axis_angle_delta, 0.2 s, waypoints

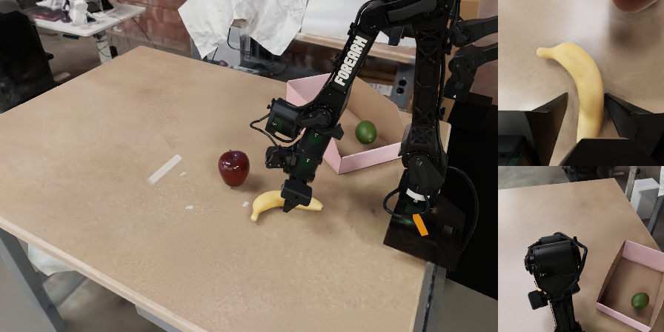R 244 48 17, 19 22 -96, 30 -94 -16, 54. Camera 27 636 617, 37 -68 -63, -87 -49 2

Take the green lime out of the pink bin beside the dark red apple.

position: 0.0 -0.1 -0.1; rotation: -0.84 0.36 -0.41 0.3; gripper: 5.8
